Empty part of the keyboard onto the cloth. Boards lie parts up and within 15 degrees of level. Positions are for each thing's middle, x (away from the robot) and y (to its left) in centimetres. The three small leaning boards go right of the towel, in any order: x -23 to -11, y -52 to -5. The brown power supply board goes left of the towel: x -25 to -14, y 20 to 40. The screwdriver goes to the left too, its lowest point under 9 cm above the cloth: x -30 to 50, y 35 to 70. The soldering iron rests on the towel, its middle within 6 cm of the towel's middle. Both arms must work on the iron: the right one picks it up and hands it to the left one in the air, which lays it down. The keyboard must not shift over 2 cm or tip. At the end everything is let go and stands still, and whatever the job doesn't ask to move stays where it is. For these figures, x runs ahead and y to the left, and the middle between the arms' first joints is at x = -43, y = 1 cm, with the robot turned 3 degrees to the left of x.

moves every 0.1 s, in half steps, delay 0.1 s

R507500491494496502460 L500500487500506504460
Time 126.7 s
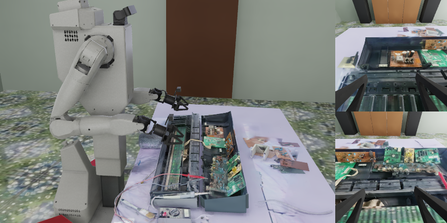C520 R519679638593534488488498401089e362670661 L535678763593536491489502401089e375670774

R515498482489492506460 L496504472499512509460
R531496467480484510472 L495504440497528520460
R533490462479484506492 L496502450499522515467
R544488445469480509500 L497496441499526515483
R556492432459470517500 L486502409499540526495
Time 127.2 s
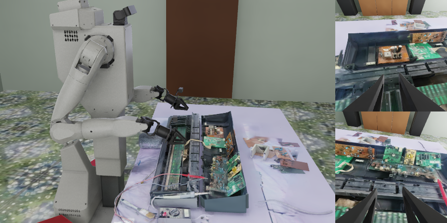C520 R524680633592539493499486401046e367671647 L534678754586546477475499403024e381671780

R571496416450462525500e588476295 L478508376498556535500
R585488396440456527500e610452261 L478498367500558530500
R596488379431450532500e629424237 L479498369505558524500
R606490365422442537500e648392219 L468506362506558521500e705452708
R617490344413436541500e667360210 L451520350509566524500e749426713
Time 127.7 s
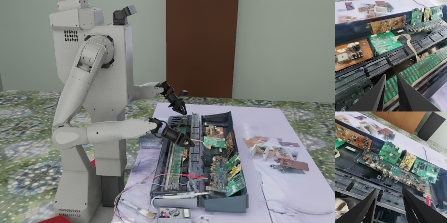C520 R534681623587550502523464410046e379667619 L528677722556561444439486422020e402673796

R626488321402432545500e688332206 L430530323515578524500e784418685
R636484298392426549500e703306214 L415534299517588523500e812412645
R634482292392428549500e704302239 L398542288524592519500e821410601
R625476285395434545500e692306269 L406548326523580517500e788408587
R620472276397440545500e683312298 L388558307528586513500e793412547
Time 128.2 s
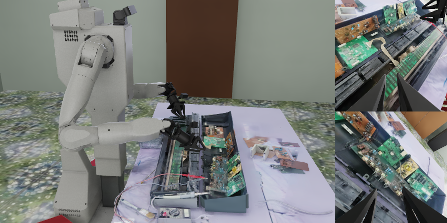C520 R545684618580560509547448428046e394658597 L523675701539562432422483440020e424670810

R610468274403446542500e666322327 L400558345528574511500e766410544
R604470276406450539500e657338359 L387564327531578503500e767416506
R593470291415456536500e637358387 L400562358529568502500e739416505
R591472296417458535500e634376412 L386566335530574493500e742422468
R580472313426464532500e617394431 L403562365528564494500e717422471
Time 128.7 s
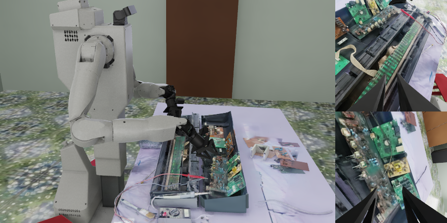C520 R557685604570572506567438460046e412645580 L513677681520565427410483459020e445666811

R582486331436470528500e612422456 L388564341528568483500e715428435
R584502352444474523500e608446479 L373564319527572475500e714434397
R577510380458482518500e592468496 L360562296526578467500e710438358
R567518409471488513500e577486508 L345560272523582459500e706438319
R553514442481494507500e559498514 L337558256523586453500e700434285
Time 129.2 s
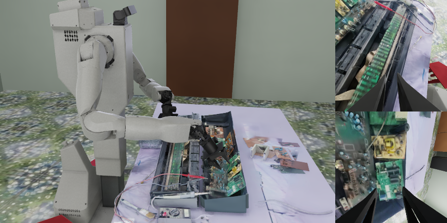C520 R569689582559580494580441491046e427636575 L499682660505570429402490483020e467661802

R540508477494500500500 L331556247521588447500e689426255
R520500503 L335558252520584446500e669424243
R507500508 L341558260518582446500e644422238
R503496503 L367570291514570452500e610432261
R504494500 L391582321513558459500e577444288
